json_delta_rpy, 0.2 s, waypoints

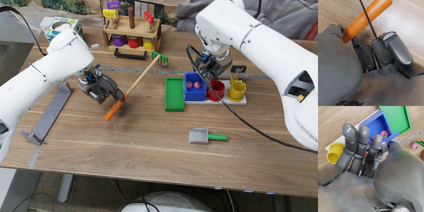R 680 -21 146, 37 57 -73, 43 -81 -41, 16, tips -75 150 231, -75 176 229, -92 134 186, -105 129 162, -107 128 139. L 544 234 99, -42 -63 -65, 26 61 -75, 17, tips -68 148 217, -69 178 218, -36 153 135, -15 153 131, 1 157 123. Camera 98 48 786, 54 7 -84, 12 -99 0

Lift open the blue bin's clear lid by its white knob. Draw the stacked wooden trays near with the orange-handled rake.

{"right": {"position": {"x": 5.4, "y": -2.1, "z": 3.4}, "rotation": {"roll": -0.6, "pitch": -0.7, "yaw": 0.0}, "grip": 0.38, "thumb": {"thumb_x": 2.6, "thumb_y": -8.1, "thumb_z": 3.8}, "index": {"index_x": 1.6, "index_y": 8.4, "index_z": 3.8}}, "left": {"position": {"x": 0.7, "y": -0.3, "z": 0.2}, "rotation": {"roll": 0.1, "pitch": 0.0, "yaw": 0.0}, "grip": 0.00, "thumb": {"thumb_x": 0.1, "thumb_y": -0.3, "thumb_z": 0.2}, "index": {"index_x": 0.1, "index_y": -0.2, "index_z": 0.0}}}
